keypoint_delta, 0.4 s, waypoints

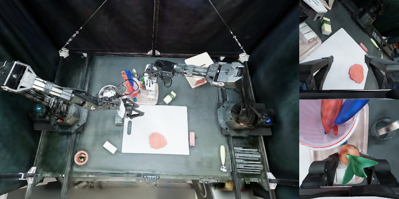R -19 911 450, -26 97 0, 3 1 100, 43. L -38 814 266, 89 45 5, 36 -61 -71, 66. Camera 967, 1 93 37, 100 -1 0

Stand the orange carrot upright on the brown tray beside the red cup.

R497524488496499519494498488 L500500500501499500501499500
